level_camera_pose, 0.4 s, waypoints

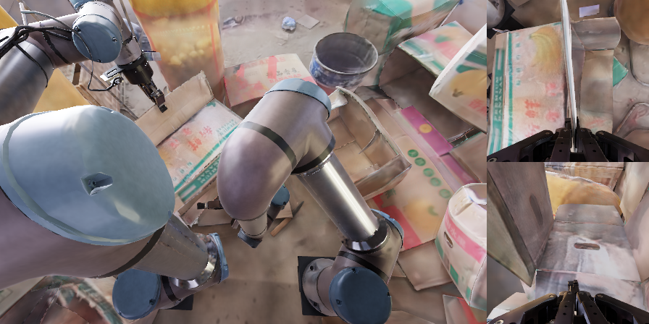R -179 744 173, -99 -13 -10, -14 98 14, 0. L -287 520 458, 16 98 -14, -70 21 68, 5. Camera 938, -2 90 43, 100 2 0
R455686293401487490486598514000 L428630365516598486430521568005

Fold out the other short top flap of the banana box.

R486689319413489548493599508000 L428630365516598486430521568000
